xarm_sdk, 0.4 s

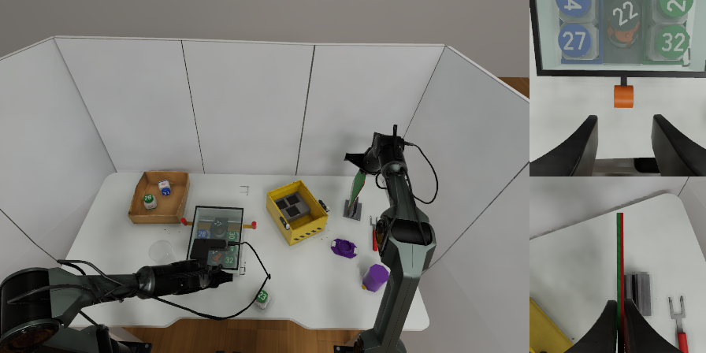R 529 -387 231, 44 -9 -89, -31 -95 -6, 4. L 203 108 131, 37 -1 -93, -3 -100 0, 39. Camera -103 -45 923, 65 -1 -76, 1 -100 2
right.set_servo_cartesian([528.8, -386.6, 231.4, -176.3, -26.3, -19.5])
right.set_gripper_position(34)
left.set_servo_cartesian([202.6, 107.7, 131.4, -179.9, -21.5, -2.0])
left.set_gripper_position(330)

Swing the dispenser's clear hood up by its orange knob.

right.set_servo_cartesian([520.6, -400.1, 229.0, -179.6, -24.1, -17.2])
right.set_gripper_position(0)
left.set_servo_cartesian([202.7, 107.6, 131.4, -179.9, -21.5, -1.9])
left.set_gripper_position(343)
